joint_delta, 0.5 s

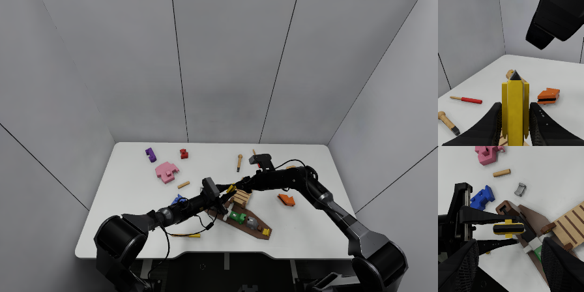R joints 30 86 -74 26 49 -5, 305 -50 269, 32 58 -74, 47 -78 -41, 52. L joints -30 96 -39 37 -48 -15, 315 -7 205, 50 -85 -17, -86 -50 -8, 21. Camera -101 59 970, 63 -2 -77, 0 -100 2

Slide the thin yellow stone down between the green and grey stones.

R513530509517460484501 L500500500500500499480
